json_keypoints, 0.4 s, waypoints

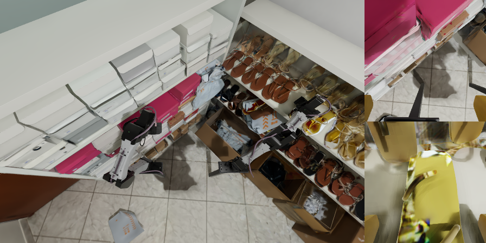R 378 -815 399, 47 -73 -50, -84 -54 0, 93. L 200 253 480, 48 2 -88, 0 -100 -2, 94. Camera -121 64 1276, 41 0 -91, -1 -100 0
{"right": {"points": [320.8, -728.0, 458.6, 425.2, -784.3, 399.2, 330.4, -845.9, 398.7]}, "left": {"points": [143.0, 251.3, 585.9, 200.2, 196.4, 479.3, 200.1, 310.4, 481.5]}}

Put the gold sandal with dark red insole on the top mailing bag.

{"right": {"points": [321.4, -725.9, 444.6, 424.1, -782.3, 382.1, 328.2, -843.4, 383.0]}, "left": {"points": [142.9, 251.4, 586.0, 200.3, 196.4, 479.5, 200.1, 310.4, 481.7]}}
